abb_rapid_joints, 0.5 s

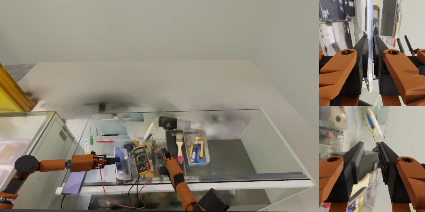R joints 105 -86 -139 -107 -22 62 -52, 407 -24 157, 84 25 -47, 45 15 88, 20. L joints -77 -75 94 -113 -74 69 -19, 382 207 127, 28 -87 -42, 12 -40 91, 6. Torso joints 17. Base. Camera 59 1 830, 70 0 -71, 1 -100 0
T_ROB_R: MoveAbsJ [105.0,-86.4,-139.3,-106.5,-22.1,62.4,-52.0], vmax, fine, tool0;
T_ROB_R: g_MoveTo 20.1;
T_ROB_L: MoveAbsJ [-76.9,-74.6,94.2,-112.9,-73.8,69.0,-19.5], vmax, fine, tool0;
T_ROB_L: g_MoveTo 5.6;
Set_torso [17.4];
Set_base [0.0,0.0,0.0];

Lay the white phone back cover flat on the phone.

T_ROB_R: g_MoveTo 21.8;
T_ROB_L: MoveAbsJ [-76.3,-74.6,93.4,-110.7,-75.8,68.6,-16.4], vmax, fine, tool0;
T_ROB_L: g_MoveTo 2.8;
Set_base [-0.2,0.1,0.0];
